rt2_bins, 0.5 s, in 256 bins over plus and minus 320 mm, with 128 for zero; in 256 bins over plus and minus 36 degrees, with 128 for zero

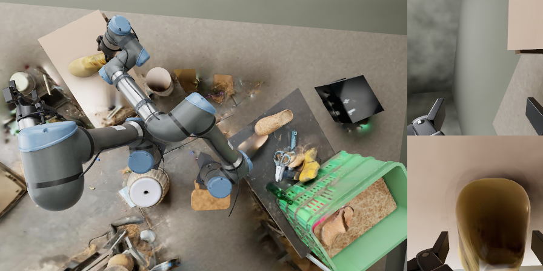R 404 581 28, -39 43 -81, -75 -66 1, 88. L 152 767 200, 71 61 -34, -21 -28 -94, 87. Camera 270 107 1090, -6 -16 -99, 35 -93 13

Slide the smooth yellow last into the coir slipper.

0 128 128 126 128 128 128 0 128 128 128 128 128 128 0
